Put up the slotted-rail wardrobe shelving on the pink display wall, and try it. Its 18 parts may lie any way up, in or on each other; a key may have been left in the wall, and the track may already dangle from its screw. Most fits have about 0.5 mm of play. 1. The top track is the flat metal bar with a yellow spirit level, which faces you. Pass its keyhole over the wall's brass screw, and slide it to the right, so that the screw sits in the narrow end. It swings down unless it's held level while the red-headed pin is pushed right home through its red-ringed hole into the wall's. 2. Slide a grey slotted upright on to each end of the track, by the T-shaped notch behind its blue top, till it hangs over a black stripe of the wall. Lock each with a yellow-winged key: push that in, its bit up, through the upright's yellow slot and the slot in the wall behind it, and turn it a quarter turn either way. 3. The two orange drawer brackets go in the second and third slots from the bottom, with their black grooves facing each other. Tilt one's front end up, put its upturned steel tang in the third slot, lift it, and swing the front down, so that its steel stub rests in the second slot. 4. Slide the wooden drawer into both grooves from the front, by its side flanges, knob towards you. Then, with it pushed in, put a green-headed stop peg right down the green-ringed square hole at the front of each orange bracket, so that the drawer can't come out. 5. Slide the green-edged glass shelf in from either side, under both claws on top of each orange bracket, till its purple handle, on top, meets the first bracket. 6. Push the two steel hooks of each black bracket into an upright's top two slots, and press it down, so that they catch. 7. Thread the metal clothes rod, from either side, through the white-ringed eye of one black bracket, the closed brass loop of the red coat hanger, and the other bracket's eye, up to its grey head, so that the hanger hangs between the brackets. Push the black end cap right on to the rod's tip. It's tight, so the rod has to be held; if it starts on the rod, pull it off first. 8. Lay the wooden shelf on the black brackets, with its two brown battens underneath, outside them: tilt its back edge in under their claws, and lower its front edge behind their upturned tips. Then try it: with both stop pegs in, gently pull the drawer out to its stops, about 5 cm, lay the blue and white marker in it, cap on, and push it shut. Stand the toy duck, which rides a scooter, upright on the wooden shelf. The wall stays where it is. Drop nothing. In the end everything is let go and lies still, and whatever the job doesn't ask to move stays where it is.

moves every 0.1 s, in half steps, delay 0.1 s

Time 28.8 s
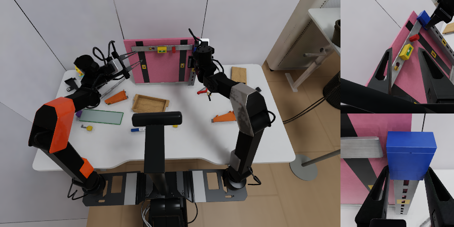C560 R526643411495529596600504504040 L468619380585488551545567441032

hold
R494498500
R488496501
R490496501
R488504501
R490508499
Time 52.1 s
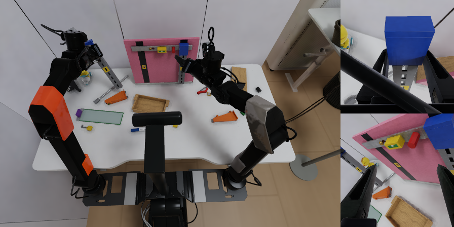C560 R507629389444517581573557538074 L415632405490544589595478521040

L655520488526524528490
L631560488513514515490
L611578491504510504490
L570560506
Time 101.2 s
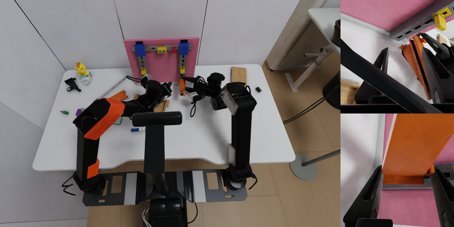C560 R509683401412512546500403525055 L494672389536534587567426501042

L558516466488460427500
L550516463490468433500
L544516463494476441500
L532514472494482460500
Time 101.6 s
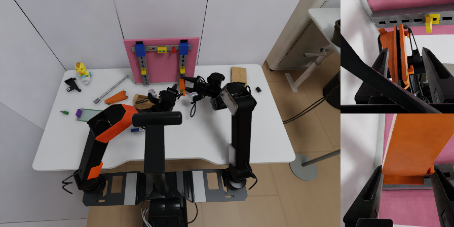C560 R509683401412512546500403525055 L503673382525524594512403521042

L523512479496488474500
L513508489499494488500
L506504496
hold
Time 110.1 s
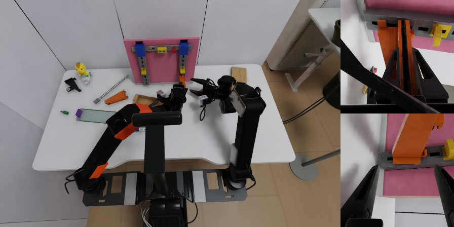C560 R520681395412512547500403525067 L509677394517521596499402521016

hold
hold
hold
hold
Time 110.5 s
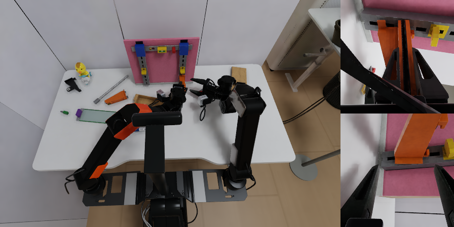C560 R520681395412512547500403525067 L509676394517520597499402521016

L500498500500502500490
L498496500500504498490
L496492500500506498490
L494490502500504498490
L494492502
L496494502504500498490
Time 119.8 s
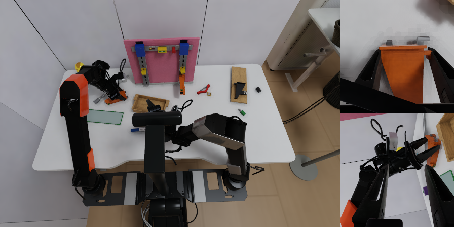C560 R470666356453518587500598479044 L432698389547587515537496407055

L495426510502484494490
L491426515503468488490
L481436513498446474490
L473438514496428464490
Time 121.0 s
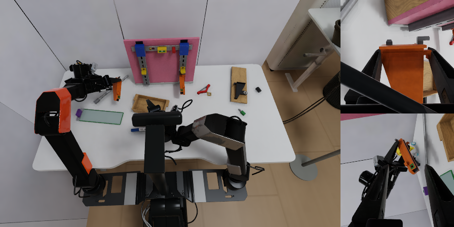C560 R469666356453518587500598479044 L431674395559550563570429491055

L590522496484476435490
L593516480482482431490
R491504519 L580506467484490437490
R482508539 L569498460485496445490
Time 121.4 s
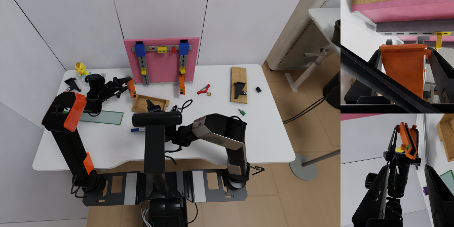C560 R469666357453518587500598479044 L446676395566528570528405512055

R475512555 L548496467486498459490
R472512558 L534496472492500473490
R477508549 L517498485497500488490
R484506537 L506498494
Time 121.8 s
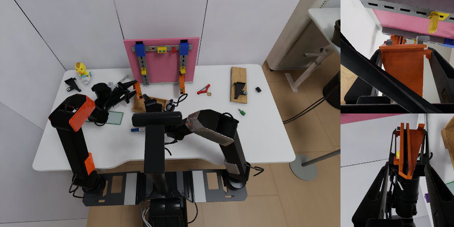C560 R464668366453518587500598479044 L455675389571516569502402521055

R491502517
R496500506
hold
hold
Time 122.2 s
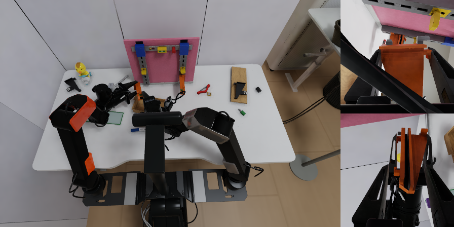C560 R463668369454518587499598479044 L455675389571515569501402520055

hold
hold
R497502514498494506488
R492504530495488512488
R494506538497494510493
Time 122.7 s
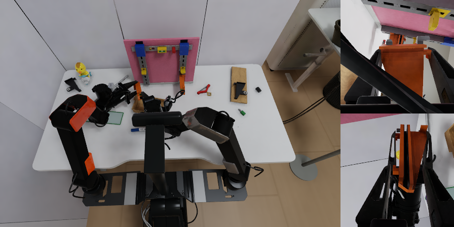C560 R462668370450518584499598478036 L455675389571515569501402520055

R492506536
R486504529
R484504525
R491502515
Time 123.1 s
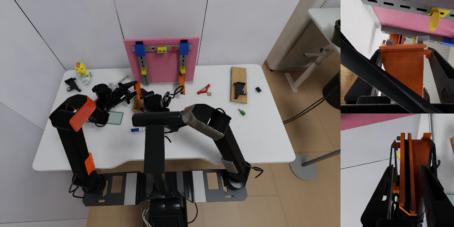C560 R460669376448517584496597478033 L455675389571515569501402520055

R497502510
R500500504500500500494
R500500502500500500494
R500500502500500500494
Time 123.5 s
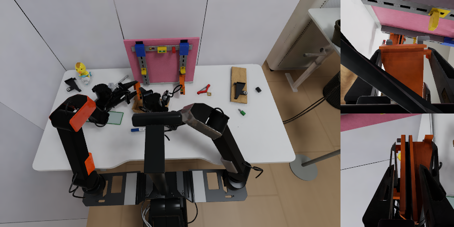C560 R459670378448517584496597478028 L455675389571515569501402520055

R502500504
R502500504500500500480
R502500502500502500482
R500500500500500500491
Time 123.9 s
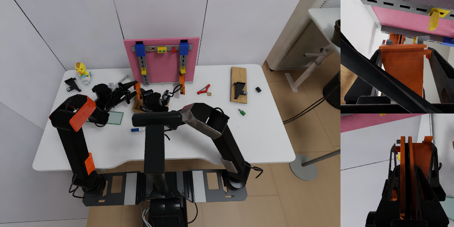C560 R459670378448517584496597477016 L455675389571515569501402520055

R500500500500500500491
R500500500500500500491
hold
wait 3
L500500500500500500514
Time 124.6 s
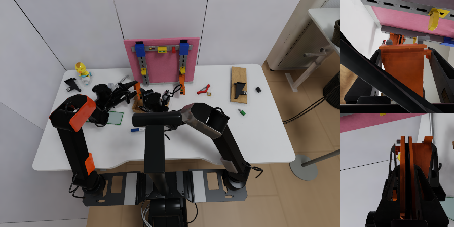C560 R459670378448517584496597477016 L455675389571515569501402520055

L500500500500500500513
L483498483500500500510
L466496468
L460492463
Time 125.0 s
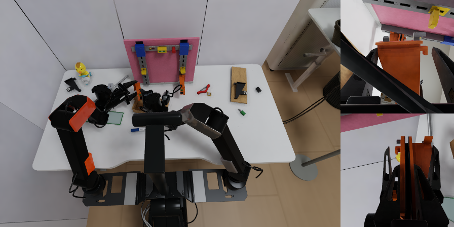C560 R459671378448518583497597477016 L454675387571515569501402521067

R500496500 L462488468
L477490481
L488494493
L496496500
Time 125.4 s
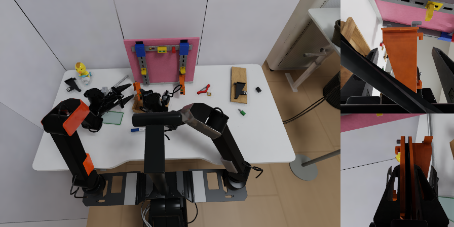C560 R459671378448518583497597477016 L448674382570515569500402521067

hold
hold
hold
hold
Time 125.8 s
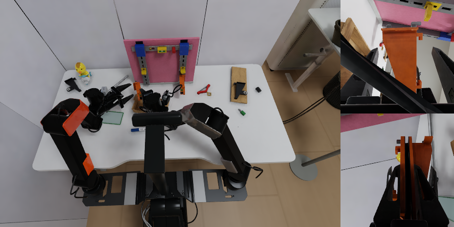C560 R459671378448518583496597477016 L448674382570515569501402520067

hold
R521522509500520492490 L490486503513504511500
R543544519501538484490 L480474507525508524500
R536544530501530486490 L463454510542512535500
R518536535499514490490 L453440509553514543500
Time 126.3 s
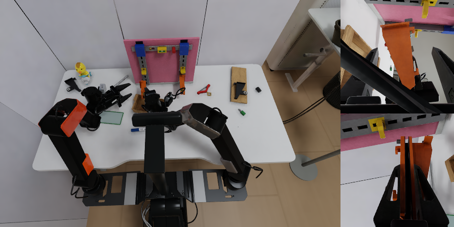C560 R465674382463519591497598479016 L446672382573515567514401508067

R508516533498506494490 L449438509550510539500
R506504526 L454442505542508533500
R501504514 L466454500533506522500
R499506510 L474464498523504515500
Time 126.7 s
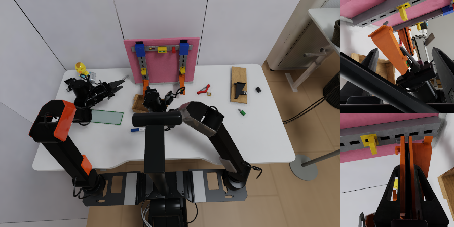C560 R466676387468520592500598479016 L439662383575513565538411474067

R500508504 L486482499511502509500
R500508504 L492492502
R500508502
R500506500
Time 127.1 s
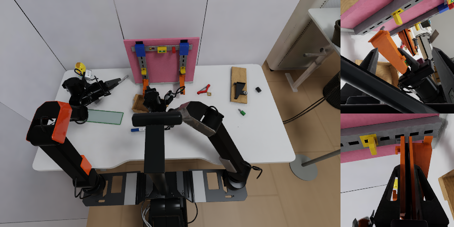C560 R466676387468520592500598478016 L436658383575512565542416467067

R500506500
R500506500
R500506500
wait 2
R502502504
R503502508
R503504512
R503504514
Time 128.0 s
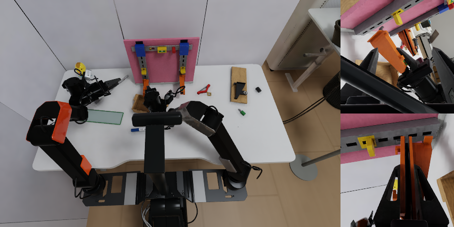C560 R466677388467521592501598478016 L436658383575512565542416467067

R501502510
R502500508
R500496506
R500496506
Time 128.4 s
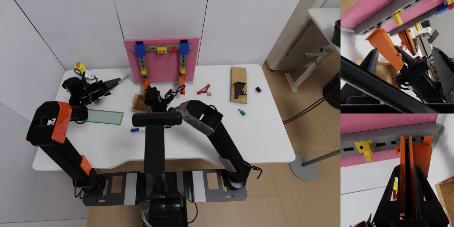C560 R466678390468521592501597478016 L436658383575512565542416467067

R496496504
R492494503
R490492503
R492494503
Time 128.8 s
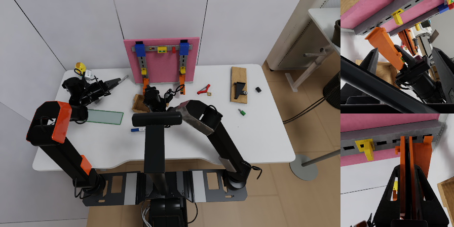C560 R465678390467521592501598478016 L436658383575512565542416467067

R498492504
R502488506
R500500500500500500490
R500500500
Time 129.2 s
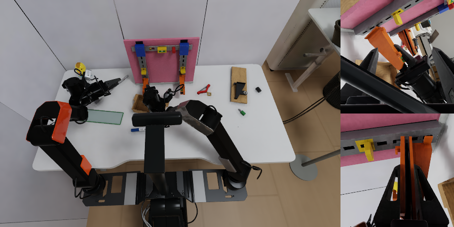C560 R465678390468522592502597478016 L436658383575512565542416467067

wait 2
R496498498
R492496494
R496492498502498502490
R502488502
R504490504
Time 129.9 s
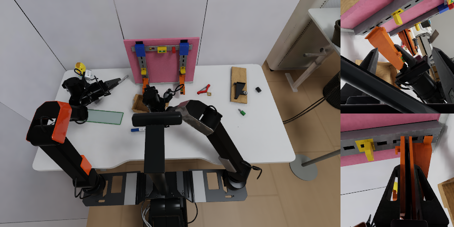C560 R465677390468522592502597478016 L436658383575512565542416467067

R500486502502500504490
R502480502
R502484504
R502488506
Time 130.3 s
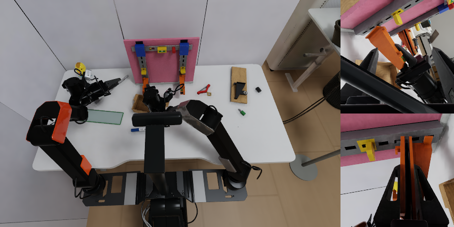C560 R465677391468521592502598478016 L436658383575512565542416467067

R502494508500500500490
R501496510
R501494510
R502496508
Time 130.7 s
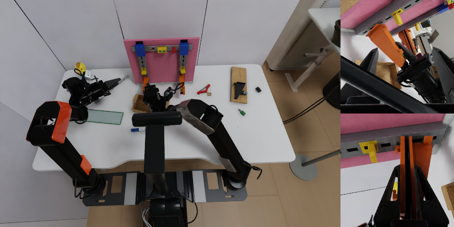C560 R465676392468522592502597478016 L436658383575512565542416467067

R502496506
hold
R502498502
R502496502
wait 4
R498496498
R496494494
R496492494502502502490
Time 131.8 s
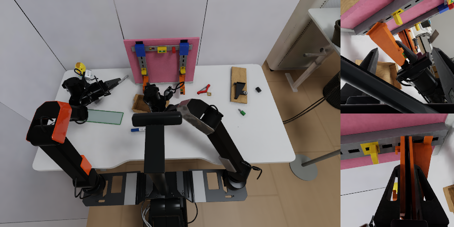C560 R465676392468522592502598478016 L436658383575512565542416467067

R498490494
R498490496504500504490
R496492496506500502490
R496498494508500502490
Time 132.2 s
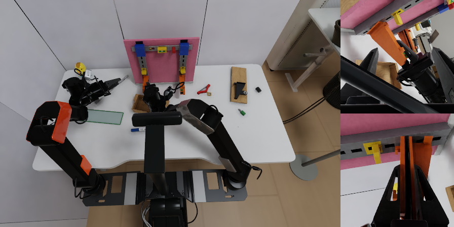C560 R465675392468520593501598479016 L436658383575512565542416467067

R498500494510500503490
R500500498512500505490
R502502500512500505490
R502500500512500501490
